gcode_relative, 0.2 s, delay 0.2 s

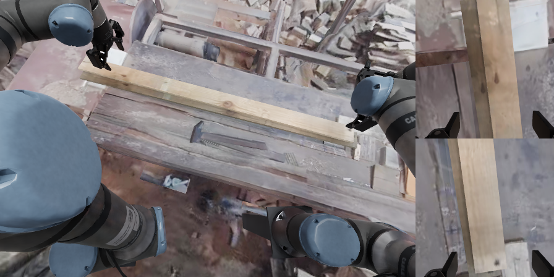R 357 -496 154, 4 2 -100, 91 -41 3, 88. L 586 292 162, 4 2 -100, 91 -42 3, 87. Camera 84 9 750, 32 -4 -94, -4 -100 3

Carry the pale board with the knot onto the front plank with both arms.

T1 G91 G1 X0.3 Y-0.3 Z-5.2 A0.3 B-0.2 C-0.4 S87.6
T2 G91 G1 X0.2 Y0.5 Z-5.9 A0.3 B-0.2 C-0.1 S87.2
